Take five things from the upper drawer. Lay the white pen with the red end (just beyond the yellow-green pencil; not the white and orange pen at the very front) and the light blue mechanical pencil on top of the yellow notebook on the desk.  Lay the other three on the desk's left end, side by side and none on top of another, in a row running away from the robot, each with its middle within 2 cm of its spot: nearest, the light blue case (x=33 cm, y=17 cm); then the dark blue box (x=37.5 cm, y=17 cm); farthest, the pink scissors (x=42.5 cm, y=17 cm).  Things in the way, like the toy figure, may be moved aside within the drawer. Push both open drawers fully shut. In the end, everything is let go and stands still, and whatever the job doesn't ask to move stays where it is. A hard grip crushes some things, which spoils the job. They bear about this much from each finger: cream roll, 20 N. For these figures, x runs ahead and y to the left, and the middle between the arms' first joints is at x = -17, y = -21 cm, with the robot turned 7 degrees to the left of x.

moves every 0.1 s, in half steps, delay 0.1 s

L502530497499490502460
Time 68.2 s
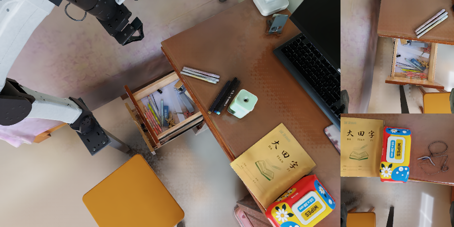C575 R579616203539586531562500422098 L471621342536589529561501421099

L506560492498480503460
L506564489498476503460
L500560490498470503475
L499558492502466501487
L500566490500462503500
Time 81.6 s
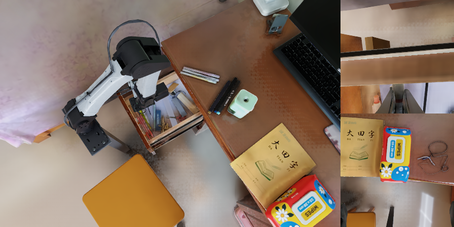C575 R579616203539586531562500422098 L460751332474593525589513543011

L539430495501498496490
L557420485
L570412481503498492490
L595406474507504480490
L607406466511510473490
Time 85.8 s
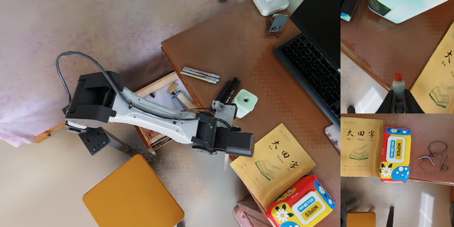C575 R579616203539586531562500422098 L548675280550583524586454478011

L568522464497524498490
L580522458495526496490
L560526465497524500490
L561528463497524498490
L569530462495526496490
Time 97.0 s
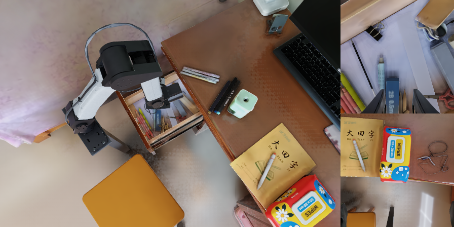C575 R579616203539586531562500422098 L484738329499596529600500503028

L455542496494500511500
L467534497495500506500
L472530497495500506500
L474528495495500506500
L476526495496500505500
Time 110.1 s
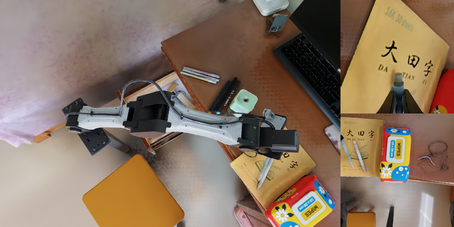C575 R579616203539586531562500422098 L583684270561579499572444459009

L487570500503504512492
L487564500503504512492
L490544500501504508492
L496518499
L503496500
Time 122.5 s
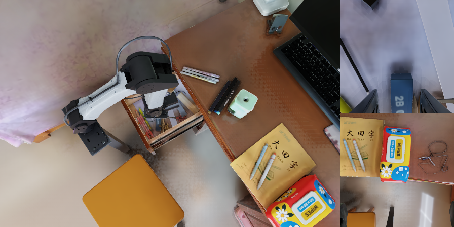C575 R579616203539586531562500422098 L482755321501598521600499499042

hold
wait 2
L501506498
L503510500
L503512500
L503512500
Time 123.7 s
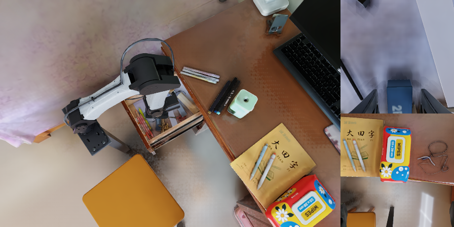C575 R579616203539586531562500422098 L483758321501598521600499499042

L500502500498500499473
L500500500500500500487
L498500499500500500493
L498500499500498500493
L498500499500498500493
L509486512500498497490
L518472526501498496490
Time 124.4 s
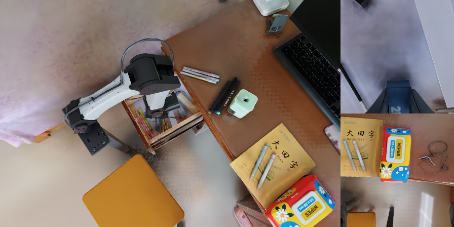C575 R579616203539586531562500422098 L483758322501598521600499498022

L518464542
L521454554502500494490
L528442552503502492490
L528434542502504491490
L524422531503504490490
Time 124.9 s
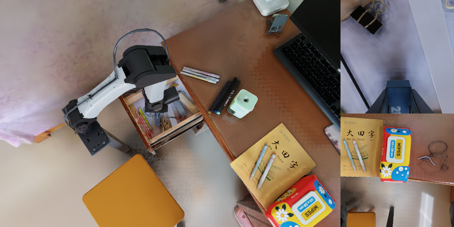C575 R579616203539586531562500422098 L483754328500598521600500500022

L513414523503502487490
L496398512501502486490
L487388507499502484490
L488390506499514489490
L492402504499526494490
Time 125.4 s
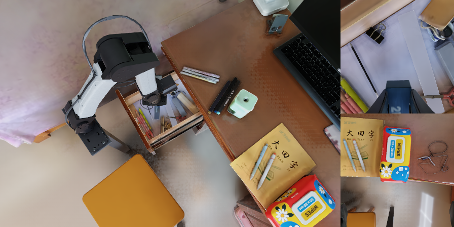C575 R579616203539586531562500422098 L482737331506597522600494499022

L496414502500538500490
L496418499500546503490
L499420502499550504490
L502420504502554504490
L511420509503554502490
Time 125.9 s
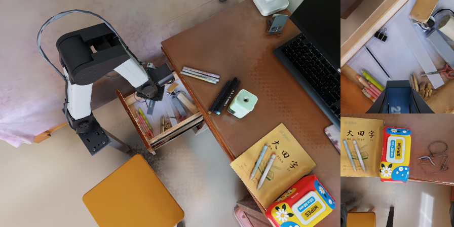C575 R579616203539586531562500422098 L479721331507598518597498476022

L523416515504556501490
L528436519505540496490
L528456519506524492490
L517474511503512492490
L511478506502506494490
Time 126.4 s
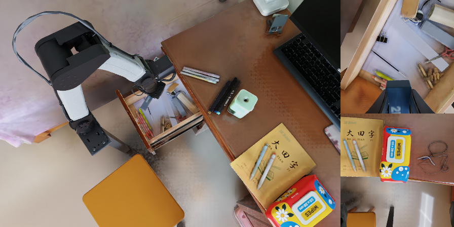C575 R579616203539586531562500422098 L480713332507598517587502451022

L512478507500502493490
L511478509500500493490
L512482507502500494490
L511488506
L504494501
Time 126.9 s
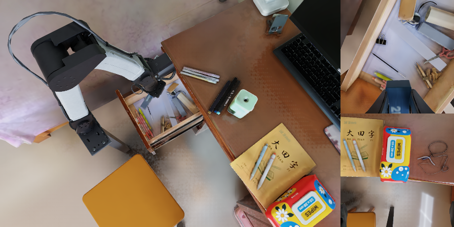C575 R579616203539586531562500422098 L481710332509598518587501450022

hold
hold
hold
hold
L512476507502516501490
L522452514504532505490
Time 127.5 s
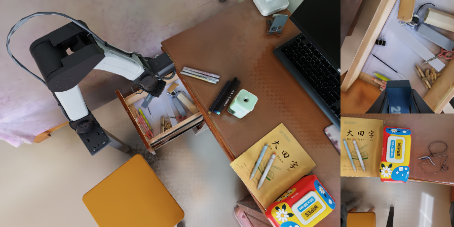C575 R579616203539586531562500422098 L481710332509598517586501449022

L536434525508544503490
L544430531510550503490
L541438529509554504490
L538442529510556507490
L538444529511556506490
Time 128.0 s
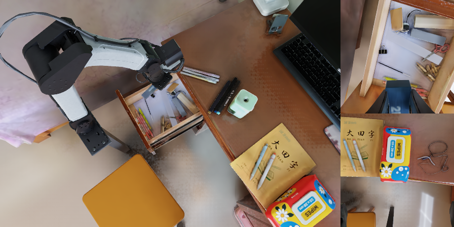C575 R579616203539586531562500422098 L488697337510598517570506429022

L541446532511556506490
L541450532512556507490
L543456533512556507490
L544470534512556507490
L546482535511556511490
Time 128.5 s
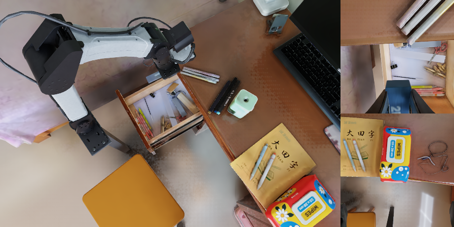C575 R579616203539586531562500422098 L497683343516596521542513410022

L546494535510556513490
L550500536510556513490
L552502537510556510490
L555504540510554510490
L555508540510554507490
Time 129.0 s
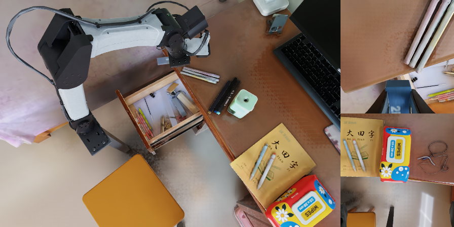C575 R579616203539586531562500422098 L509676350521595524509523403022

L558512539508556506490
L556516538508556506490
L559518538508556506490
L559522535506556505490
L559526535506558505490
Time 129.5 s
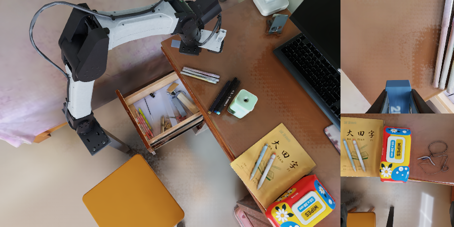C575 R579616203539586531562500422098 L522672359530592524477532408022

L557530534506558502490
L558532532506558502490
L557536531504556501490
L557538528504556501490
L560550531502546501490
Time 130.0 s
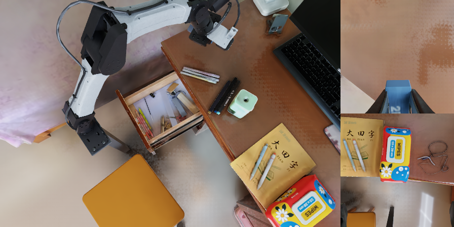C575 R579616203539586531562500422098 L534671367539590519448539424022

L564558534500538500490
L557578528497524500490
L538590519495514504490
L520584510494508505490
L509576504494504505490
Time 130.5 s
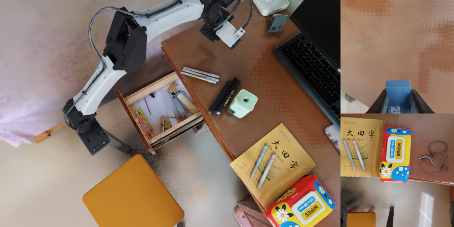C575 R579616203539586531562500422098 L545677373543589515436541436022

L504568501495502504490
L504568501
L496576495492500504490
L490580490490500507490
L490574490490502507490
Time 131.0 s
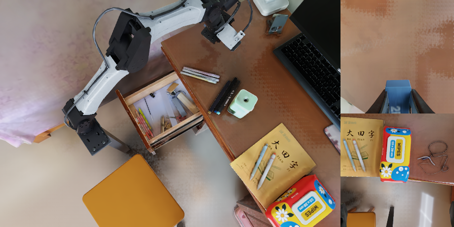C575 R579616203539586531562500422098 L547682374544588516436544437022

L493568492491502506490
L493570492491500506490
L489574491491500508490
L489572491491500508490
L489566491491500508490
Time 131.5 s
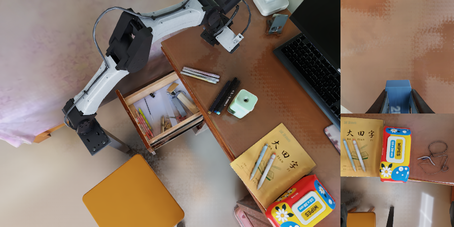C575 R579616203539586531562500422098 L547685374545588515436544437022

L489564491491500508490
L489562491491500508490
L489562491491500508490
L489562491491500508490
L490556493491500508490
L494538495494500505490
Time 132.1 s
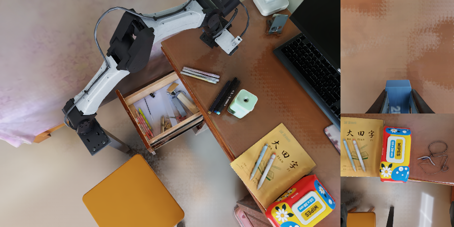C575 R579616203539586531562500422098 L547689374543589514435541436022

L497514498
hold
L500496500
L500496500
L500496500
L500496500
L500496500
L500496500
L500496500
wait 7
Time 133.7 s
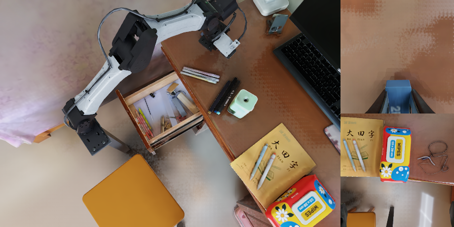C575 R579616203539586531562500422098 L546693373541590512434539436022

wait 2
L500494500500500500514
L500492500500500500513
L500488500501500498509
L502484501
L500470503
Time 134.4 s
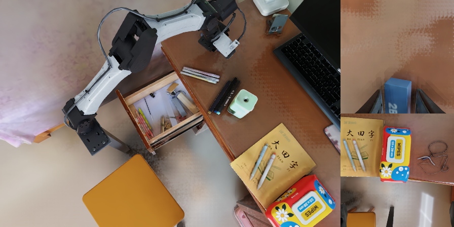C575 R579616203539586531562500422098 L545694373541591511434538435034

L504450505
L505424506
L511398511506500495500
L516370512511500489511
L511366509511500489511
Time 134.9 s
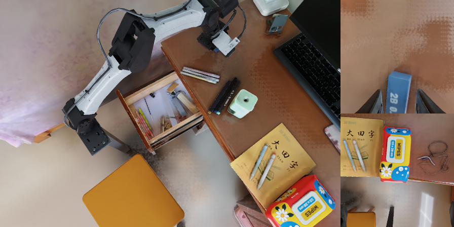C575 R579616203539586531562500422098 L543688371538592508433533434037

L484396485503504490505
L471408473501506483500
L463428466498508483500
L454450458494510485500
L452472451493514487500
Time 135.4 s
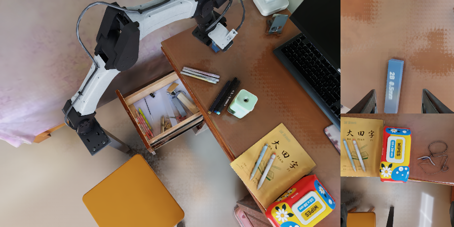C575 R579616203539586531562500422098 L537675366542591504433534434045

L445484443490514487500
L466478462494512488500
L468478460495512486500
L464484458495512486500
L449492446493514487500
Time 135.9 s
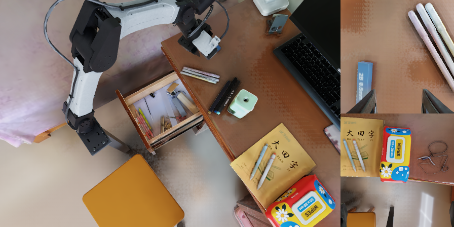C575 R579616203539586531562500422098 L526677356546588494431531434045

L468486466497510488500
L470488464497512488500
L466494459495512486500
L452502448493512487500
L470494467497510488500
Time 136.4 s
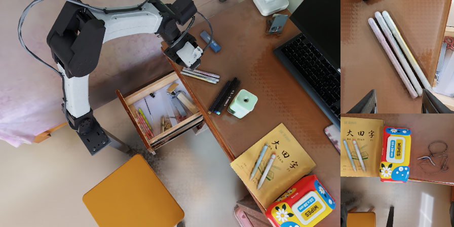C575 R579616203539586531562500422098 L515681346549586484429529435045

L473496467495512486500
L469504461495512486500
L456516452493512487500
L473506467496510489500
L477510470494512488500
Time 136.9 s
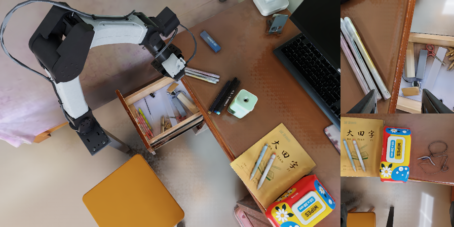C575 R579616203539586531562500422098 L504686337552582475428527436045

L477520467494512485500
L467534457490514487500
L479520469493512490500
L489526474494512488500
L493542477494512488500
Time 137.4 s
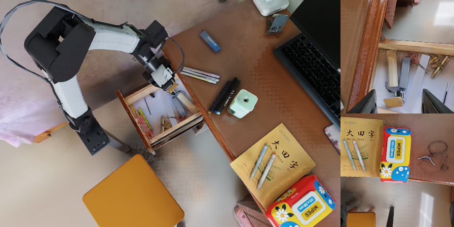C575 R579616203539586531562500422098 L497693329554577466426525437045

L481564465487512490500
L485554471488510496500
L486558472485510496500
L494562478488510493500
L487580470483512492500
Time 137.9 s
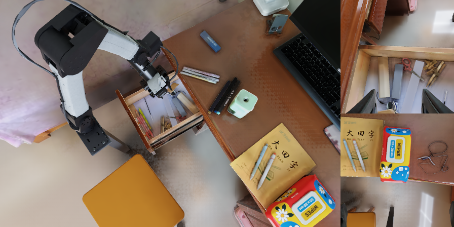C575 R579616203539586531562500422098 L494703324557572459425525439045

L488560473486510495500
L494558475488510493500
L499562479489510491500
L495580474483510492500
L497558480488508493500
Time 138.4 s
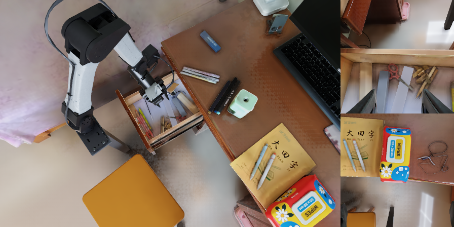C575 R579616203539586531562500422098 L491717319556566449422520440045

L507556490493508492500
L517562498497508488500
L512582491494508491500
L507562488495506494500
L515562494498504496500
